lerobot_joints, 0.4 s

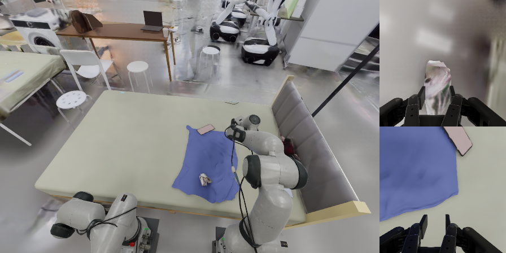R joints 0 23 -4 -113 9 158 -96, 709 -340 677, 37 2 -93, 92 -9 37, 35. L joints 84 100 2 -84 -145 151 122, 46 667 48, 28 30 -91, 91 23 35, 47. Camera -57 -1 1655, 63 4 -77, 10 -99 3
{"right_j1.pos": 0.2, "right_j2.pos": 23.4, "right_j3.pos": -3.6, "right_j4.pos": -112.7, "right_j5.pos": 8.7, "right_j6.pos": 157.7, "right_j7.pos": -95.8, "right_grip.pos": 40, "left_j1.pos": 83.9, "left_j2.pos": 100.4, "left_j3.pos": 2.3, "left_j4.pos": -84.1, "left_j5.pos": -145.1, "left_j6.pos": 151.1, "left_j7.pos": 121.8, "left_grip.pos": 52}

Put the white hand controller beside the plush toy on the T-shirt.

{"right_j1.pos": 0.2, "right_j2.pos": 23.4, "right_j3.pos": -3.6, "right_j4.pos": -112.7, "right_j5.pos": 8.7, "right_j6.pos": 157.7, "right_j7.pos": -95.8, "right_grip.pos": 39, "left_j1.pos": 84.1, "left_j2.pos": 99.9, "left_j3.pos": 2.3, "left_j4.pos": -84.9, "left_j5.pos": -145.0, "left_j6.pos": 150.5, "left_j7.pos": 122.0, "left_grip.pos": 8}
